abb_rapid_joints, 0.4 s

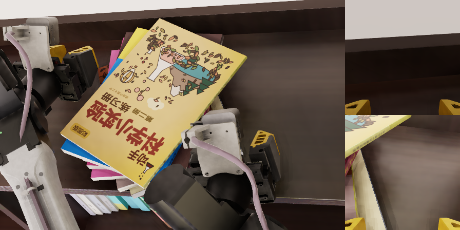R joints 59 121 125 -38 54 21, 388 178 426, 94 2 -33, 6 -99 11, 49. L joints 35 126 137 -37 40 15, 543 471 440, 93 -13 -35, -12 -99 4, 46. Camera 3 -4 1115, 50 33 -80, 17 -94 -29
T_ROB_R: MoveAbsJ [59.4,120.8,125.5,-38.0,53.9,21.3], vmax, fine, tool0;
T_ROB_R: g_MoveTo 49.2;
T_ROB_L: MoveAbsJ [34.8,126.3,136.7,-36.8,40.0,15.2], vmax, fine, tool0;
T_ROB_L: g_MoveTo 46.0;

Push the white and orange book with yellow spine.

T_ROB_R: MoveAbsJ [59.3,121.8,130.0,-40.7,55.9,26.9], vmax, fine, tool0;
T_ROB_R: g_MoveTo 49.9;
T_ROB_L: MoveAbsJ [36.5,127.6,135.8,-36.9,41.1,18.9], vmax, fine, tool0;
T_ROB_L: g_MoveTo 46.5;
